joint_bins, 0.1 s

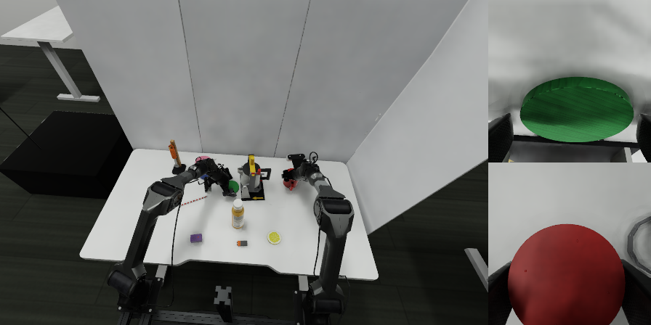R joints 5 129 -93 5 31 -15, 541 -259 64, 49 12 -86, 23 -97 0, 72. L joints -20 141 -108 -33 46 -106, 479 37 16, 14 -48 -86, 96 28 0, 95. Camera -116 -43 938, 63 3 -77, 8 -100 3

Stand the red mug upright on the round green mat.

128 125 126 128 132 130 141 129 123 132 128 130 129 241
